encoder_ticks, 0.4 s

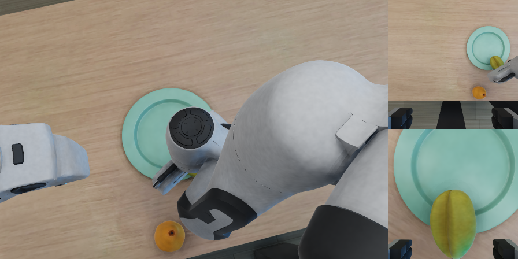R joints 30 33 3 -141 -11 174 59, 363 9 93, -1 0 -100, 50 -87 -1, 78. L joints 0 -38 0 -159 -1 120 45, 326 249 417, -3 -1 -100, 0 -100 1, 78. Camera 221 38 913, 25 -6 -97, -23 -97 0
2384,2424,2085,439,1919,4024,2719,78,2043,1619,2049,240,2042,3410,2562,78

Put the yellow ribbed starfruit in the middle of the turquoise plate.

2408,2496,2061,485,1914,4064,2723,78,2043,1619,2049,240,2042,3410,2562,78
